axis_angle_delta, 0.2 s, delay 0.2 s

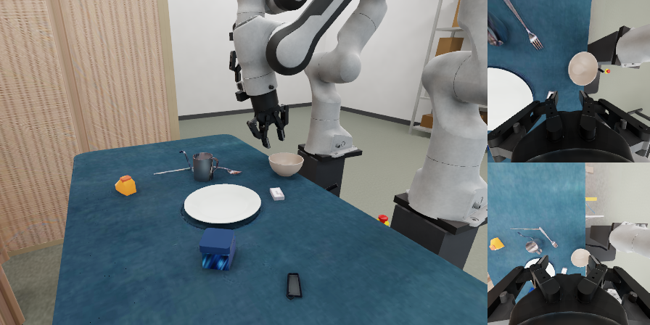R 329 -244 305, -1 2 -100, -100 -1 1, 85. L 334 -63 153, -30 -4 -95, -95 -13 30, 46. Camera 723 638 398, -36 -86 -37, -92 38 0

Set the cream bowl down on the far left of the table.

left position: -0.6 -4.3 -4.6; rotation: -0.13 0.76 0.63 2.4; gripper: 4.6
